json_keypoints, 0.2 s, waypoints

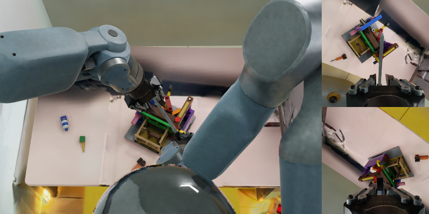R 379 -82 244, 60 -7 -80, -35 88 -33, 14. L 438 -37 300, 2 -35 -94, 35 -87 33, 23. Camera 5 8 1215, 43 -5 -90, -11 -99 0
{"right": {"points": [307.4, -74.1, 339.7, 384.9, -96.7, 249.4, 373.3, -67.1, 238.3]}, "left": {"points": [436.4, 4.7, 412.0, 445.9, -56.0, 306.7, 430.8, -18.7, 292.5]}}

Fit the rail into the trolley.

{"right": {"points": [307.6, -74.0, 339.8, 382.7, -90.6, 247.2, 375.8, -73.0, 240.6]}, "left": {"points": [425.6, -3.6, 401.2, 438.6, -63.2, 295.6, 423.1, -24.7, 281.1]}}
